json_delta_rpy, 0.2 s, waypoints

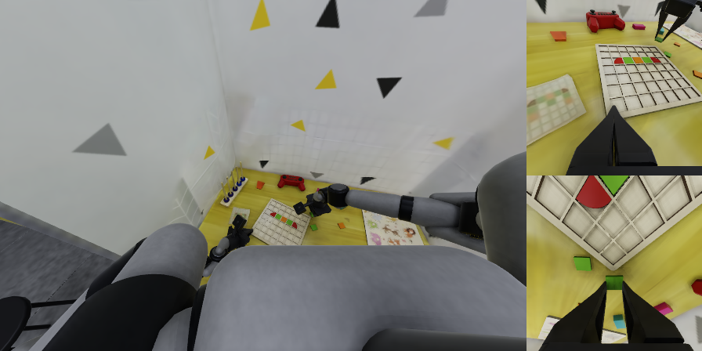R 421 -181 37, 2 -7 -100, 96 28 0, 23. L 339 115 21, 59 -64 -49, -67 -73 14, 0. Base. Camera 63 61 664, 69 0 -72, 0 -100 0

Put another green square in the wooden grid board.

{"right": {"position": {"x": -0.3, "y": 32.5, "z": 5.2}, "rotation": {"roll": -1.4, "pitch": -0.5, "yaw": 7.3}, "grip": 0.19}, "left": {"position": {"x": -1.8, "y": -0.6, "z": -0.9}, "rotation": {"roll": 0.2, "pitch": 0.3, "yaw": 0.1}}, "base": {"forward": 0.0, "left": 0.0, "turn_left": -0.1}}
